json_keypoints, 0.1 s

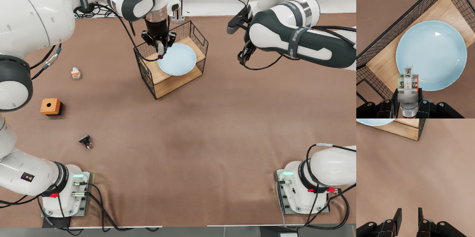R 422 -254 316, 0 0 -100, 75 -67 0, 29. L 498 82 293, -2 -5 -100, -17 -98 5, 32. Camera -104 11 1017, 37 1 -93, -1 -100 -1
{"right": {"points": [422.0, -254.3, 436.0, 403.9, -238.1, 316.0, 440.3, -270.7, 316.0]}, "left": {"points": [501.1, 87.6, 412.9, 493.9, 55.9, 294.5, 502.5, 107.5, 291.7]}}

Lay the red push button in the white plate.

{"right": {"points": [422.0, -254.2, 436.0, 404.1, -238.3, 316.0, 440.1, -270.4, 316.0]}, "left": {"points": [524.1, 32.8, 371.9, 522.1, 22.9, 251.9, 525.1, 42.7, 251.9]}}
